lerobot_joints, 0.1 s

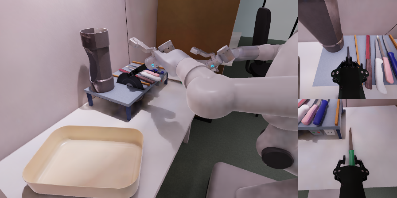R joints 12 66 -25 -118 94 34 -48, 481 -322 63, 73 -4 -68, -6 -100 0, 35. L joints -81 6 81 -56 -104 26 51, 711 11 167, 82 -4 -58, -5 -100 0, 6. Camera 257 703 541, 38 -76 -54, -89 -45 0
{"right_j1.pos": 11.8, "right_j2.pos": 66.0, "right_j3.pos": -25.3, "right_j4.pos": -117.8, "right_j5.pos": 93.5, "right_j6.pos": 33.9, "right_j7.pos": -47.6, "right_grip.pos": 51, "left_j1.pos": -80.6, "left_j2.pos": 5.8, "left_j3.pos": 80.7, "left_j4.pos": -55.6, "left_j5.pos": -104.4, "left_j6.pos": 26.2, "left_j7.pos": 51.4, "left_grip.pos": 9}

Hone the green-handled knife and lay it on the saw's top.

{"right_j1.pos": 8.9, "right_j2.pos": 68.2, "right_j3.pos": -24.6, "right_j4.pos": -118.7, "right_j5.pos": 93.3, "right_j6.pos": 31.8, "right_j7.pos": -46.2, "right_grip.pos": 50, "left_j1.pos": -80.6, "left_j2.pos": 5.8, "left_j3.pos": 80.7, "left_j4.pos": -55.6, "left_j5.pos": -104.4, "left_j6.pos": 26.2, "left_j7.pos": 51.4, "left_grip.pos": 0}
